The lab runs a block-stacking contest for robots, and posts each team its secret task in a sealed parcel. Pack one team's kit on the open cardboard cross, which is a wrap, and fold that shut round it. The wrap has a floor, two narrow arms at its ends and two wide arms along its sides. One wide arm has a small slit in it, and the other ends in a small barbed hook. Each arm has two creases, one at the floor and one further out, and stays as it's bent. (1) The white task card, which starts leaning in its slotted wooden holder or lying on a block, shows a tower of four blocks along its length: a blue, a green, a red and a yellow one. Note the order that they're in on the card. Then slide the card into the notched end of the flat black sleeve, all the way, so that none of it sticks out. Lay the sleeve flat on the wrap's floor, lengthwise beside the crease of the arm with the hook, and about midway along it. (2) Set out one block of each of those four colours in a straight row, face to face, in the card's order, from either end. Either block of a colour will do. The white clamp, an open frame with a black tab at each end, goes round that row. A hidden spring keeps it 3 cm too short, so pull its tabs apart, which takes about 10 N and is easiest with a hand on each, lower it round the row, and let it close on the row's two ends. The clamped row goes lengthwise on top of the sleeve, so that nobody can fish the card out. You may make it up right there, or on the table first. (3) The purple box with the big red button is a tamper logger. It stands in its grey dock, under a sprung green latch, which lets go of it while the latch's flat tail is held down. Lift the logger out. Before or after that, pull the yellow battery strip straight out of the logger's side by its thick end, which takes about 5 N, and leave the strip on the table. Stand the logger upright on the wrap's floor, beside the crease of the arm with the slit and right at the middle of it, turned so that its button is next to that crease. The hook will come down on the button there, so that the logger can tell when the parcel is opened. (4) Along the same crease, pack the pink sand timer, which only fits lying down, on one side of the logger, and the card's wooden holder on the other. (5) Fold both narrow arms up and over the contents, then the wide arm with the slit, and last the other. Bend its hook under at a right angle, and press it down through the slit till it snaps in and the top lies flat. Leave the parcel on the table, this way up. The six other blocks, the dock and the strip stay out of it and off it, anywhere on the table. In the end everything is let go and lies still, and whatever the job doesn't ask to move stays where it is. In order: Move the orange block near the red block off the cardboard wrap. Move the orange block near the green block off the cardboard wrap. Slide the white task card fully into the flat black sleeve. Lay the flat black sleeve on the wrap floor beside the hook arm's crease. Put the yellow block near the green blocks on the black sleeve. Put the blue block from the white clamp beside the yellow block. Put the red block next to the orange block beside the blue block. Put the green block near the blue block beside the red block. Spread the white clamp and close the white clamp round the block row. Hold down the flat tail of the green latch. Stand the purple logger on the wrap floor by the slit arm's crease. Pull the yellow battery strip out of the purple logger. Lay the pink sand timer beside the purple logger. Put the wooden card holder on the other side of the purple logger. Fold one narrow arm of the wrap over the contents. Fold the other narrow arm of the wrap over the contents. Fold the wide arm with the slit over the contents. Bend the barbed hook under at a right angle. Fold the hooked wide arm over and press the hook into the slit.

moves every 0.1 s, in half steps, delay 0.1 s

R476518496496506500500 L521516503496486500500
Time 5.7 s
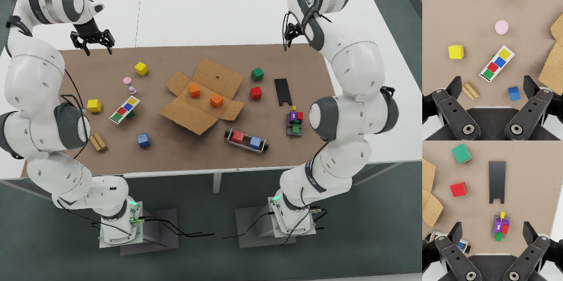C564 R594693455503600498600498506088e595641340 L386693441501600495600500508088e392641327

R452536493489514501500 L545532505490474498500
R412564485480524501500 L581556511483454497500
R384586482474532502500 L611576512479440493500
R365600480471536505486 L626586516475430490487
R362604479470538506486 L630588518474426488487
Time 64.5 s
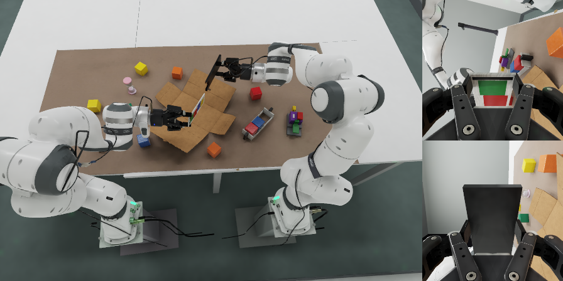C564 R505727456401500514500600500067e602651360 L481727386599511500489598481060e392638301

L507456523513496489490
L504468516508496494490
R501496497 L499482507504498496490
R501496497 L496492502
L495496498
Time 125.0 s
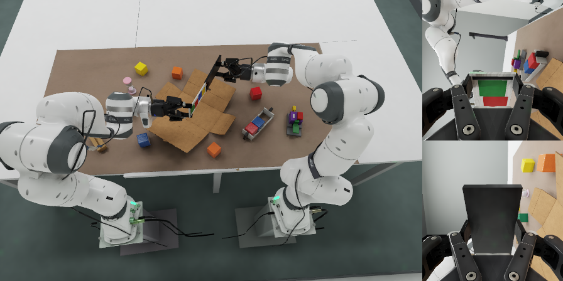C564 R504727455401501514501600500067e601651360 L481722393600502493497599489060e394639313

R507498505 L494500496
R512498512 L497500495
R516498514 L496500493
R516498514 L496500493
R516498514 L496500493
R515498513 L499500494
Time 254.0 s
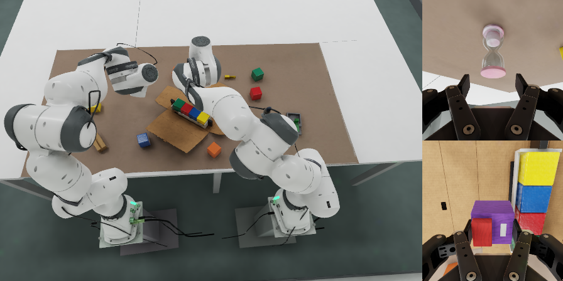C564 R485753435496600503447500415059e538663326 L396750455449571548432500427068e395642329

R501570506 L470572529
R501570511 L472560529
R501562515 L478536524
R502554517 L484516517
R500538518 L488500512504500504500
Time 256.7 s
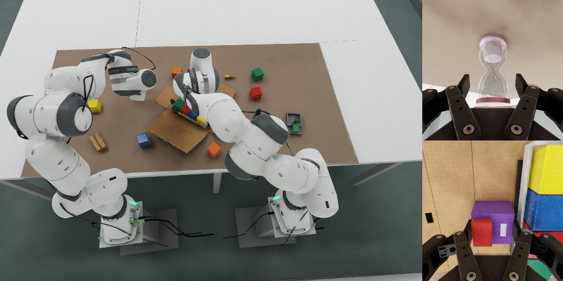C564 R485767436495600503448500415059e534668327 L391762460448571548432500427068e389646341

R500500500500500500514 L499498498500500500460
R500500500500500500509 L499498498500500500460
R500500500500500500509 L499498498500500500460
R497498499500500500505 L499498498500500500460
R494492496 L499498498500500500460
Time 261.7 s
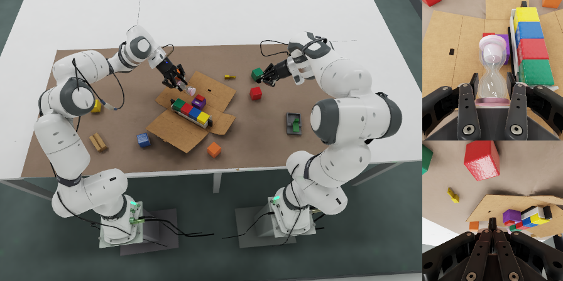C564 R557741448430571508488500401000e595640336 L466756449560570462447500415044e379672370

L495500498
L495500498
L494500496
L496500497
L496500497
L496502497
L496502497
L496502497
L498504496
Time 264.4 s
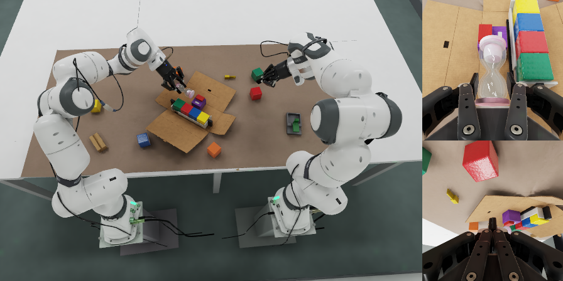C564 R558741448430571508488500401000e595640336 L464761448558572463448498415044e379672370

L522574505501502493490
L521550507501502493490
L518528509502502495490
L513514509502504495490
L513508509504504496490
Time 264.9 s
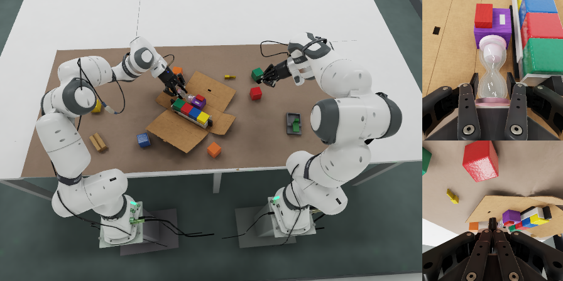C564 R558741448430571508488500401000e595640336 L465771447559572463449498414044e378676372

L513508509504504496490
L513508509504504496490
L513508507
L510506506
L506506508
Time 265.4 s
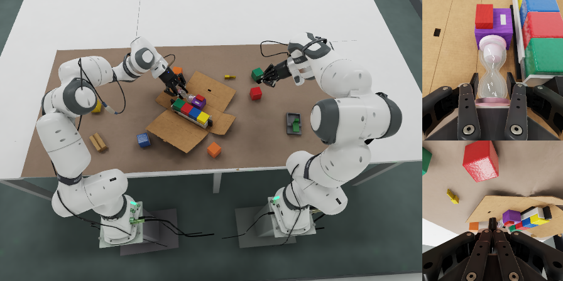C564 R558741448430571508488500401000e595640336 L466771448559572464448500415044e379676372

L502502508
L500500509
L501500506
hold
hold
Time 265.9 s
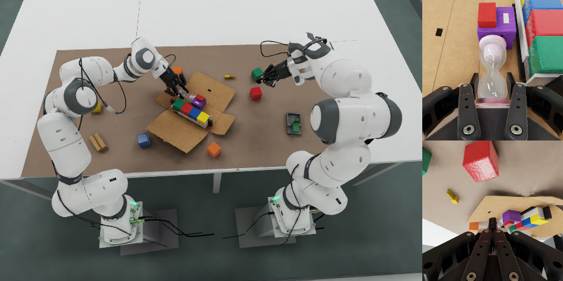C564 R558741448430571508488500401000e595640336 L467772449560571464448501415044e379677373

hold
hold
L498498496
L498498496
L498498496
L498498496
L498498496
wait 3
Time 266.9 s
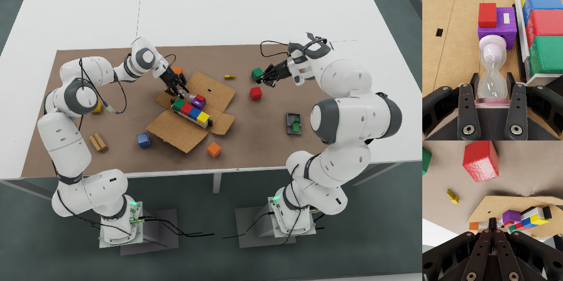C564 R558741448430571508488500401000e595640336 L467772449560571464447501415044e379677373

hold
hold
L500500500498500501514
L500500500498500501514
L500500500500500500514
L501500502500498500510
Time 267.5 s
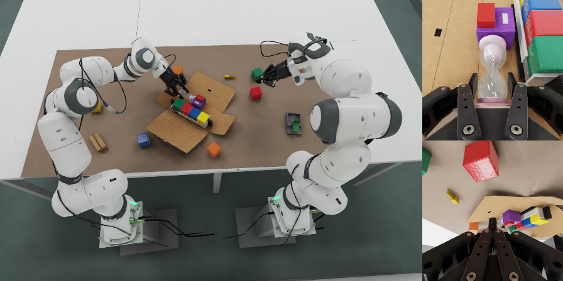C564 R558741448430571508488500401000e595640336 L467772449560571463447500415052e379677373

hold
hold
hold
hold
hold
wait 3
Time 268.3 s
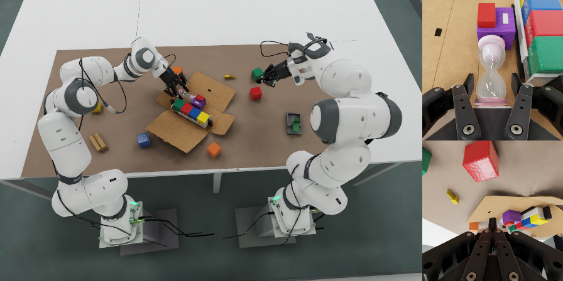C564 R558741448430571508488500401000e595640336 L467772449560571463447500415057e379677373

hold
L492478506
L483458511
L466424517500498500500
L451394518501496502500
L420376511503480510511
L396372502506464517511
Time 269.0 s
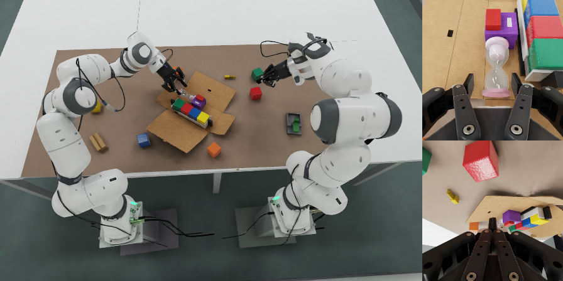C564 R558741448430571508488500401000e595640336 L463764453561572466450501413057e378674371

L376374488508446525511
L361386473507436532500
L357404459505430538500
L358420452503426541500
L363436445501424542500
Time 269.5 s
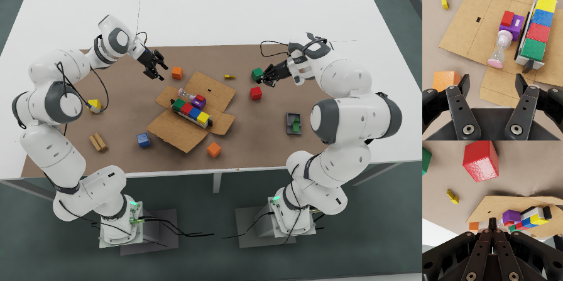C564 R558741448430571508488500401000e595640336 L442741458558581490482500402068e378656352

L367448443499422543500
L370464437495422540500
L373474433493422539500
L379486426489422537500
L383496422486422536500
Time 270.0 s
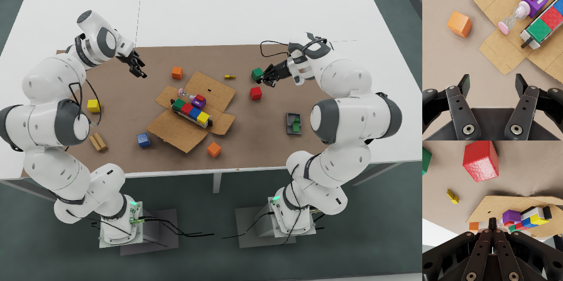C564 R558741448430571508488500401000e595640336 L419730452536593509529498404068e391642329

L384504419485422537500
L382508416481424538500
L382508416478424536500
L383508413474424533500
L384506410470424529500
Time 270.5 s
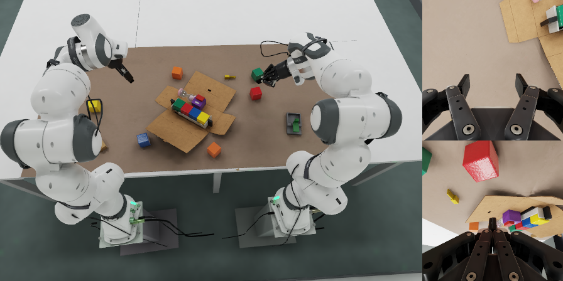C564 R558741448430571508488500401000e595640336 L401730442513599510571498429068e402640318

L386506409468424525500
L390508409466426521500
L395508409464426518500e490500507
L403514408462426514500e478500513
L411520406461426511500
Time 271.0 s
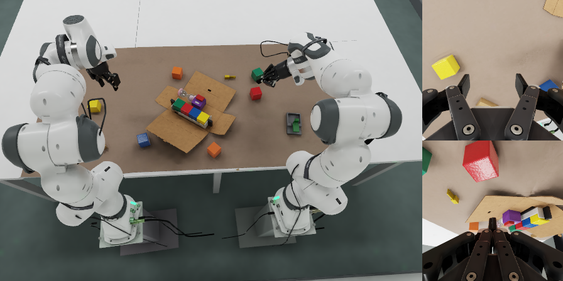C564 R558741448430571508488500401000e595640336 L382732427499600492596499471068e403640317

L418538402462426503500
L423552400462426499500
L428570391461428493500
L433586379460428491500
L440598369461428488500
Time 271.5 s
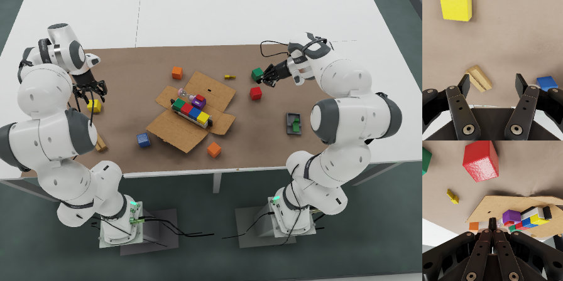C564 R558741448430571508488500401000e595640336 L367739410506596471598499519068e397640320

L446604364462428486500
L459592377467436483500
L471578392473442482500
L489548429482462487500
L505522460491476491500
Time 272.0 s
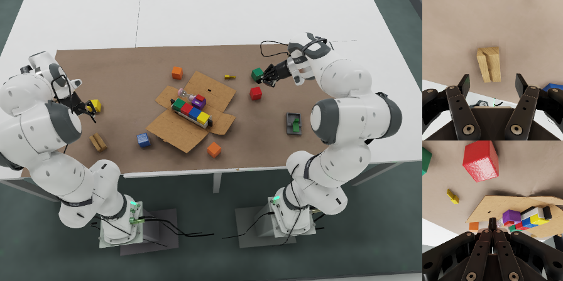C564 R558741448430571508488500401000e595640336 L356756390527587459583501556068e387640323

L515506481496488493500
L519496488498494496500
L517496489498496496500
L517496489
L516496488
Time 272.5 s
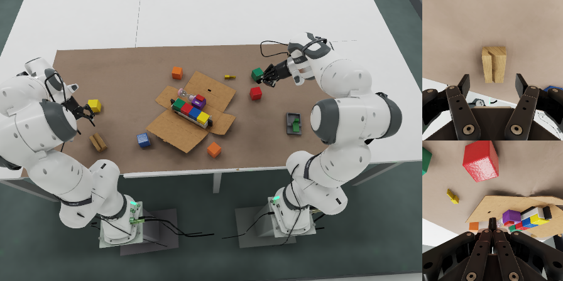C564 R558741448430571508488500401000e595640336 L355758387531585458579500561068e384641324

L512496488
L506496490
L501496493
L499496494
L498496496
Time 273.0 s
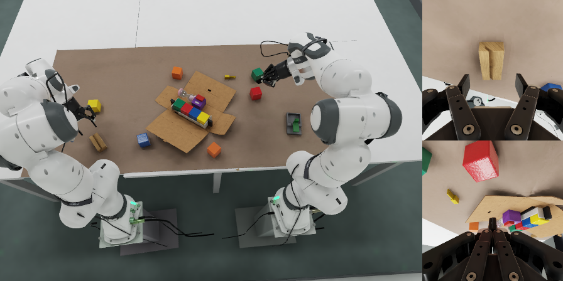C564 R558741448430571508488500401000e595640336 L357758386533584458579500562068e385641323

hold
hold
hold
hold
hold
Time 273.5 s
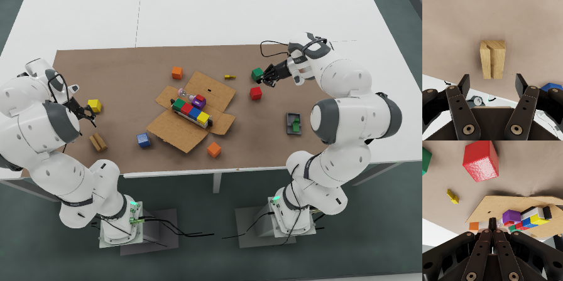C564 R558741448430571508488500401000e595640336 L357757386532585458578501562068e386640323

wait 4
L506530495
L512558488
L514578484
L514590484
L513582489
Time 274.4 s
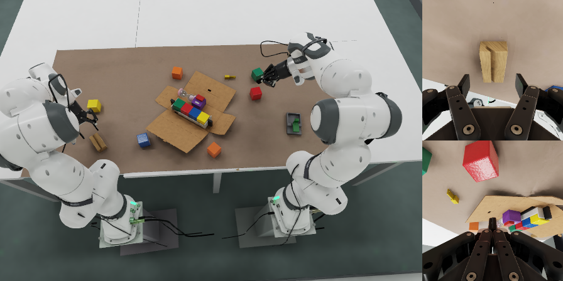C564 R558741448430571508488500401000e595640336 L359763383533584458579500562068e385641323

L508572494
L503550501
L496532506
L493520508
L491514509
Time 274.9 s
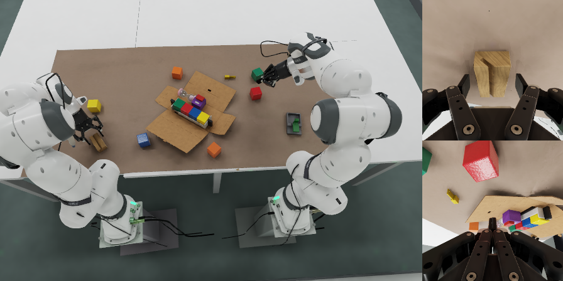C564 R558741448430571508488500401000e595640336 L362772380535584458578499562068e382641325

L491512509
L491512509
L492512506
L493510504
L496508502
